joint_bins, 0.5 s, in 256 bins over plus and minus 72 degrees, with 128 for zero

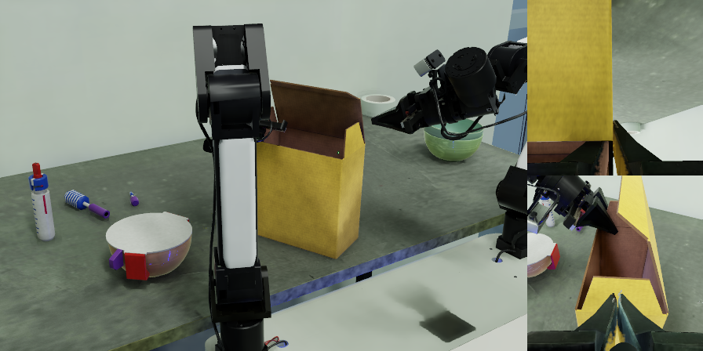R joints 96 54 48 -34 61 36, 137 -51 264, 82 46 -35, 49 -87 1, 0. L joints -25 85 68 -31 26 -151, 337 63 193, 33 -65 -68, 89 45 0, 3. Camera -640 667 592, 78 -49 -38, -53 -85 0

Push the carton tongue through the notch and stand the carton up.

129 129 128 128 129 129 0 128 128 128 128 128 128 0
